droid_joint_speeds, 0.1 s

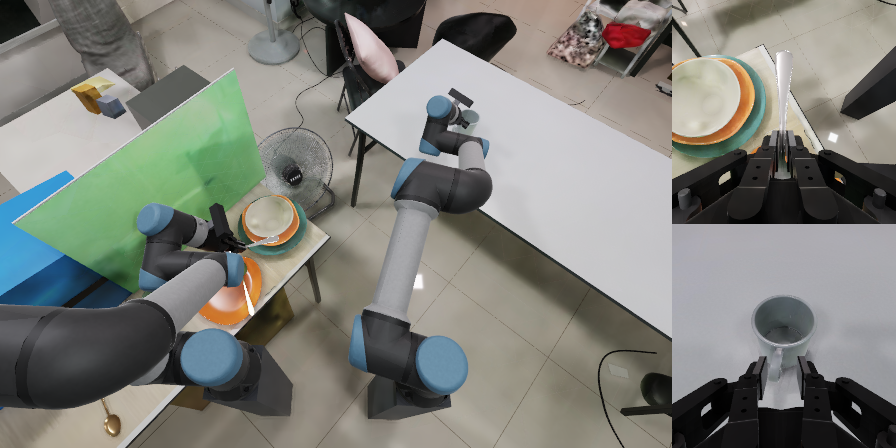R joints -196 -14 43 -161 -110 21, 957 -475 125, 50 -50 -70, -71 -71 0, 28. L joints -181 -100 151 -155 -117 62, 322 266 243, 20 -46 -87, -92 -40 0, 7. Camera -143 -17 1229, 49 1 -87, 3 -100 1

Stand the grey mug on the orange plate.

[0.00, 0.00, 0.00, 0.00, 0.00, 0.00, 0.68, 0.00, 0.00, 0.00, 0.00, 0.00, 0.00, 1.00]
